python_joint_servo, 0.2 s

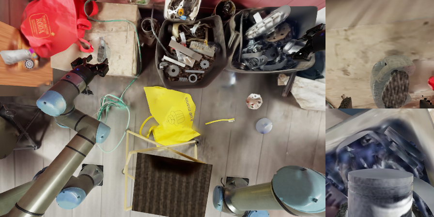R joints 75 -46 51 -100 -89 -89, 813 -542 184, 8 0 -100, -96 27 -7, 62. L joints 66 -72 110 -170 -81 -10, 702 349 205, 67 -12 -73, 17 98 0, 72. Camera 560 18 864, -10 3 -99, 8 -100 -3
right.servo_j([1.310, -0.808, 0.888, -1.738, -1.550, -1.547])
right.gripper.move(0.062)
left.servo_j([1.151, -1.258, 1.917, -2.974, -1.414, -0.170])
left.gripper.move(0.072)

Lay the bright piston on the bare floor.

right.servo_j([1.311, -0.830, 0.892, -1.729, -1.549, -1.546])
right.gripper.move(0.022)
left.gripper.move(0.073)
